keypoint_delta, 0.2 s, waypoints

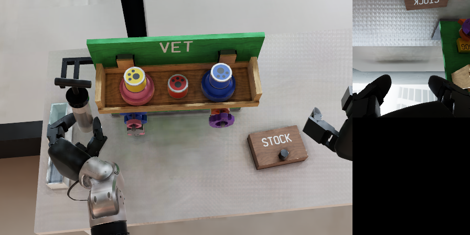R 260 544 273, -6 62 78, -100 0 -8, 54, tips -14 50 130, -16 113 128, -47 42 59. L -185 672 318, 20 22 96, -98 1 20, 34, tips 8 63 125, 9 105 132, 45 42 55. Camera 776, 0 90 44, 100 0 0

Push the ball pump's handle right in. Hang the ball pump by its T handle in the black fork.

R500500500507500501494500500t500501500i500499500 L501500509518500496479501504t500501500i500500500
